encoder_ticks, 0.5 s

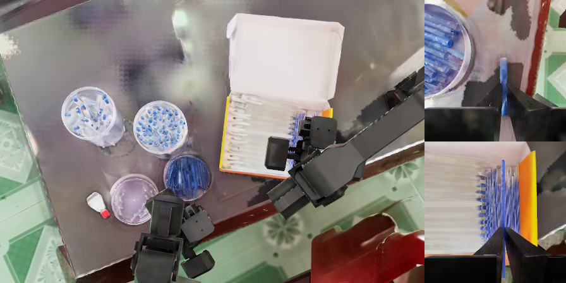R joints 23 101 76 -80 14 136, 68 -125 108, 21 -26 -94, -77 -63 1, 0. L joints 6 78 31 -22 12 49, 131 156 16, 5 -40 -92, -97 20 -13, 2. Camera 106 112 1130, 11 -10 -99, -68 -73 0
2308,3194,2916,1140,2204,3598,0,2115,2933,2397,1792,2184,2610,2

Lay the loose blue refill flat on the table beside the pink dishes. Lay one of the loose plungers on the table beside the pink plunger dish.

2280,3241,2983,1201,2194,3324,0,2116,2918,2409,1760,2184,2611,14
